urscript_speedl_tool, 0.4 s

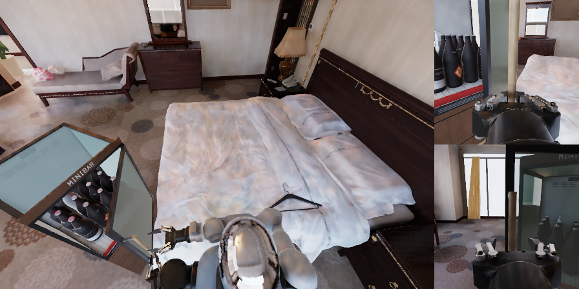R -294 836 208, -98 14 -14, -14 0 99, 66. L -326 1053 205, -38 22 90, 92 0 39, 17. Camera 1261, 1 72 70, 100 -1 0

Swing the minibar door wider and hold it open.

speedl(in_tool([0.000, -0.001, 0.054, 0.00, 0.01, 0.00]), a=5) # right
rq_move(90) # right
speedl(in_tool([-0.001, 0.000, -0.001, 0.00, 0.00, 0.00]), a=5) # left
rq_move(255) # left
